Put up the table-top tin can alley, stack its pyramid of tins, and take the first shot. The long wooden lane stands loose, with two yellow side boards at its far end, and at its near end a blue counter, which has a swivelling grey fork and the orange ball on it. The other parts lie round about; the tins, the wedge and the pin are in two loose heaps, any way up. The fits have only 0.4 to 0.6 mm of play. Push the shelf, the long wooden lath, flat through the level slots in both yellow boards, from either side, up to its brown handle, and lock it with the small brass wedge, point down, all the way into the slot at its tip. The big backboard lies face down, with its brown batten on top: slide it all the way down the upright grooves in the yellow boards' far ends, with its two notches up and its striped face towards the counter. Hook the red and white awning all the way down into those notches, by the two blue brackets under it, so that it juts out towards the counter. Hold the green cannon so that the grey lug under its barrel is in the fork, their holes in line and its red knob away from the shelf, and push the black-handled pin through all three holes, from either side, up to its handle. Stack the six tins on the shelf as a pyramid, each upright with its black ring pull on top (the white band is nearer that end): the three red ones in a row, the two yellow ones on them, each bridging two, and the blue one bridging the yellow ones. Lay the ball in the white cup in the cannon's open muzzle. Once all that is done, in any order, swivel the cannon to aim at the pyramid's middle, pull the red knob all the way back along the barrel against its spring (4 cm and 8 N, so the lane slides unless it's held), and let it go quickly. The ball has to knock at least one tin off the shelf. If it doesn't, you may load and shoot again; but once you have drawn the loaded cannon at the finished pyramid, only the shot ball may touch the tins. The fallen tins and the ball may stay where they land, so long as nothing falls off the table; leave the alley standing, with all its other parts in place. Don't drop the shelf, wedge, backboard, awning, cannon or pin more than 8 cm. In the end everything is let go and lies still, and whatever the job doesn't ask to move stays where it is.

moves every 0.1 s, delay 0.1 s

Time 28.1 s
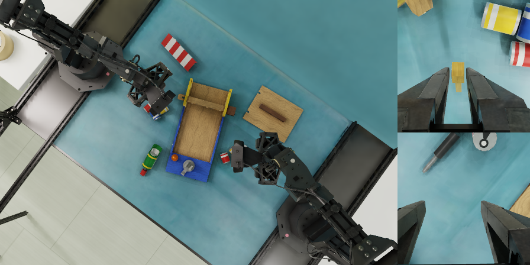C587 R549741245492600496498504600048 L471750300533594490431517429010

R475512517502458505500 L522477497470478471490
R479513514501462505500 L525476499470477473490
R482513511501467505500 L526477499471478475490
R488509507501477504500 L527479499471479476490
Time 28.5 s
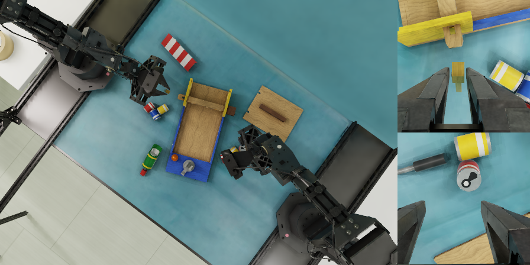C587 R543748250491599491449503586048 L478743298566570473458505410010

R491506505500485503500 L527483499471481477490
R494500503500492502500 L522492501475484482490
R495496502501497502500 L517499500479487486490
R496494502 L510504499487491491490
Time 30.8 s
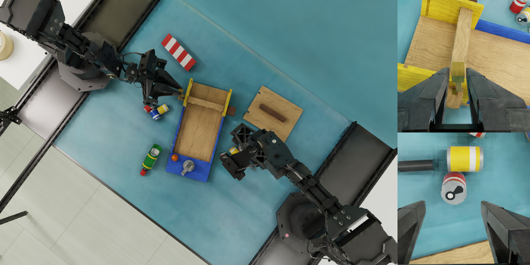C587 R540750251489599490434501575048 L488741298591534475483473405010

L502504500
L503505500
L504504501
L505502501
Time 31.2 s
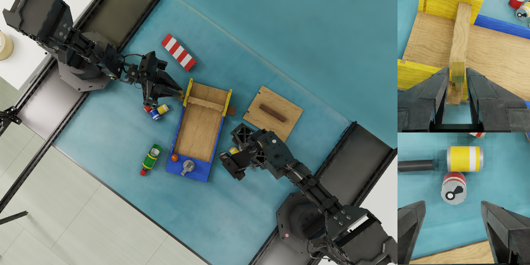C587 R540750251489599490434501575048 L488744297590533473482474405010

L505501501
L505500501
L505500500
L505501501
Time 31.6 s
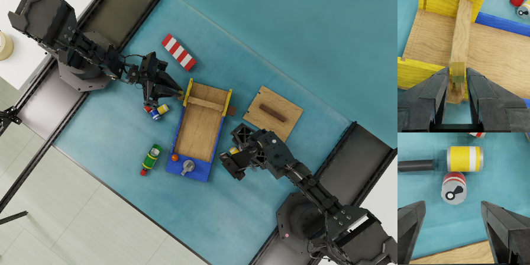C587 R540750251489599490434501575048 L488745297591533473482474405010

L504502502
L504501501
L504502502
L503502503
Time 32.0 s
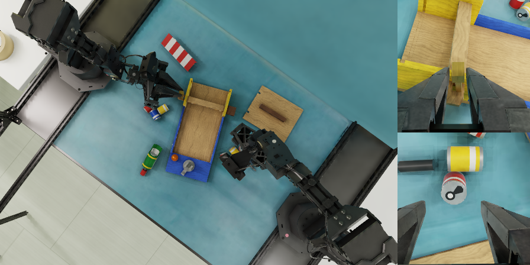C587 R540750251489599490434501575048 L489745297591532473482473405010

L503502503502500500490
L503502503503500500490
L502502501506501499490
L501502501509502498490
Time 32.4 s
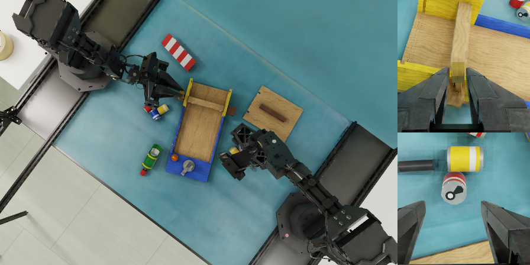C587 R540750251489599490434501575048 L489745297591532473480475405010

L501502499510503498490
L500503498510503498490
L500504498510503498490
L500504497510503498490
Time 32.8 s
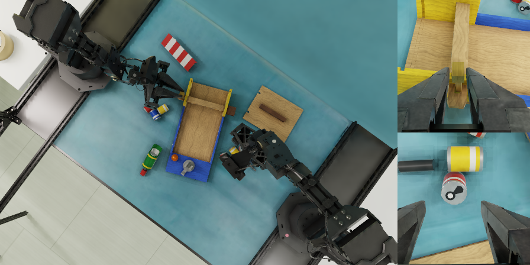C587 R540750251489599490434501575048 L489745296591531473476487404010

L500500500500500500490
L500500500500500500490
hold
hold
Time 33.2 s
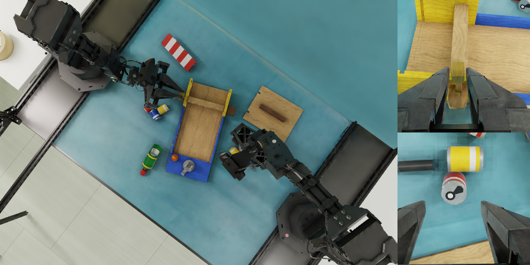C587 R540750251489599490434501575048 L489745296591531473475490404010

hold
hold
L500502500503501500490
L500503499506501500490
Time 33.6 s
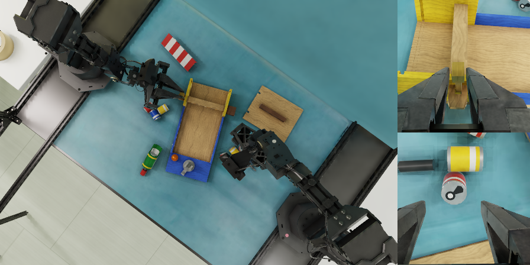C587 R540750251489599490434501575048 L489745296591531473474492404010

L500504499507501500490
L500505499507501501490
L500507500504501502490
L500509500
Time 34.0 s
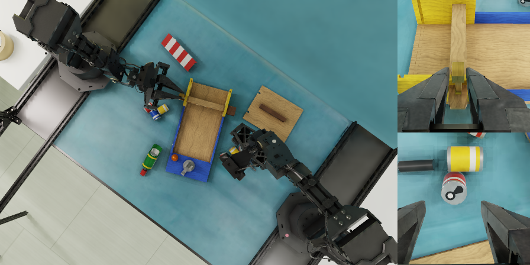C587 R540750251489599490434501575048 L489745295591531473472499404010

L501511501
L500500500500500500490
L500500500
hold
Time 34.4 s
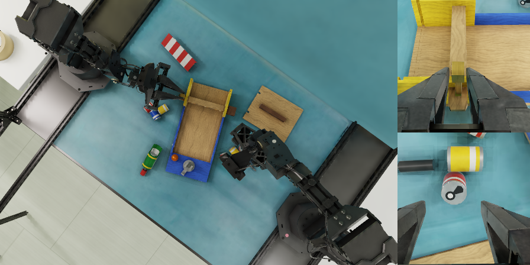C587 R540750251489599490434501575048 L490745295591530473472500404011

hold
hold
hold
L500499500
L499496500
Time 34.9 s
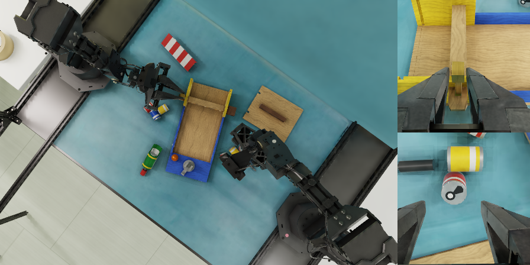C587 R540750251489599490434501575048 L490745295591531473472500404011

L500496500
L500497500
L500496501495499500490
L500496503491497501490
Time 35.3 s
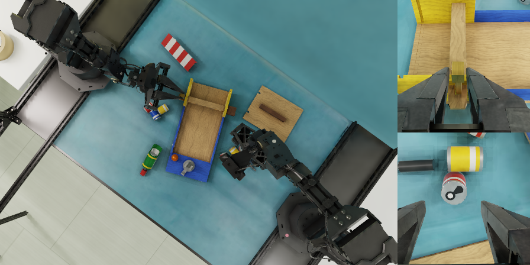C587 R540750251489599490434501575048 L490745295591532473472499404011

L500495505488495503490
L500495506486494504490
L499495507485494505490
L499495507485494504490
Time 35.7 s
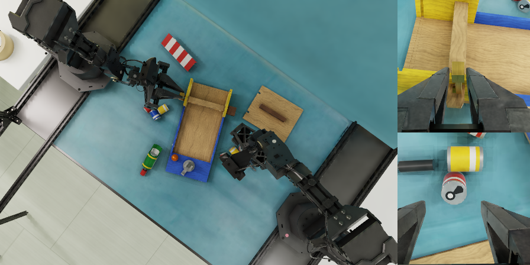C587 R540750251489599490434501575048 L489744296590533473477484404011

L500495506491496502490
L500496503496498500490
L501496502
L500496501
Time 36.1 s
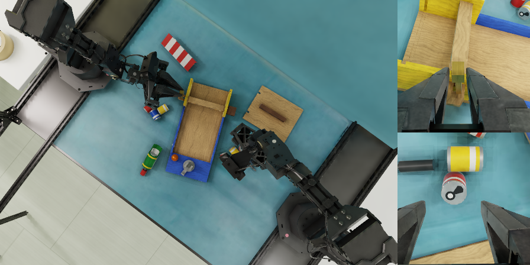C587 R540750251489599490434501575048 L489744297590534474482474405011

L501496501
L501496501
L501496501
L500498501
L500499502
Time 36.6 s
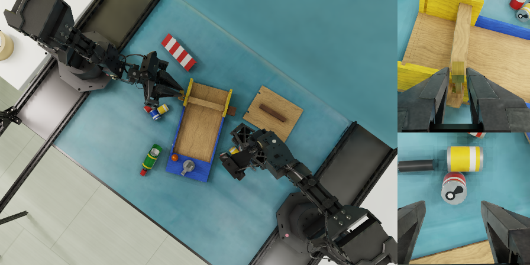C587 R540750251489599490434501575048 L489743297591533474482474405011

hold
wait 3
L501501499
L502502499
L502504500
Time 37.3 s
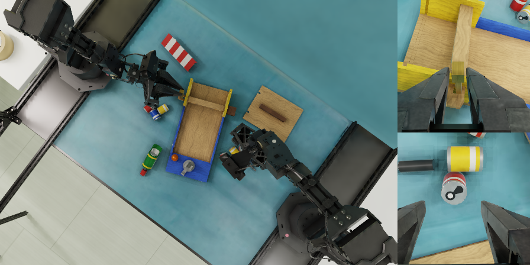C587 R540750251489599490434501575048 L489743297591533474482473405011

L503504499499500500490
L502505499
L502505499
L502504499
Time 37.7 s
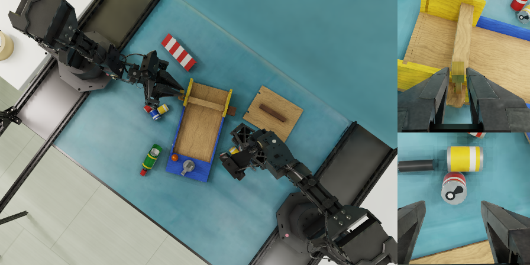C587 R540750251489599490434501575048 L489744297591532474482472405011

L502503499
L502503500
L502502500
L502503501
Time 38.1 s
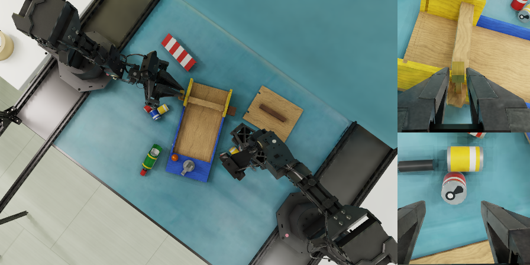C587 R540750251489599490434501575048 L489745297591532474482472406011

L502503501
L502503501503501500490
L502503499506502499490
L501504499509503498490
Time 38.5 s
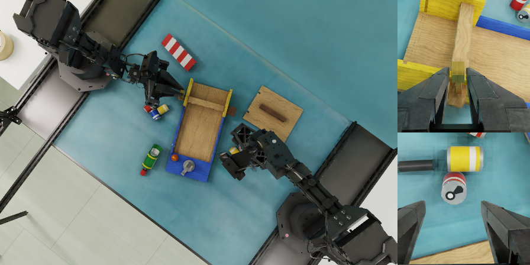C587 R540750251489599490434501575048 L490745297591532473481474405010

L501504497510503498490
L500505496510503498490
L500505496510503499490
L500505495510503499490
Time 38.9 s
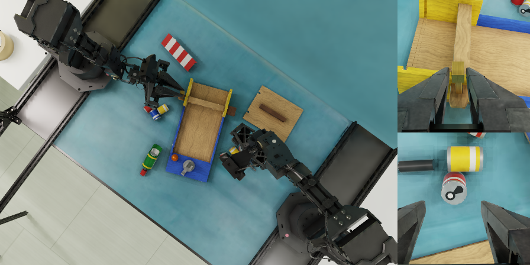C587 R540750251489599490434501575048 L489745297591531473477485404010

L500506495510503499490
L500507496509503499490
L500509497507502500490
L500512497505501501490
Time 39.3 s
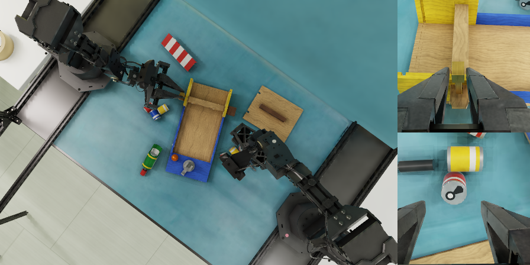C587 R540750251489599490434501575048 L490745296591530473473496404010

L500513499503500501490
L500512499
L501511498
L501512499
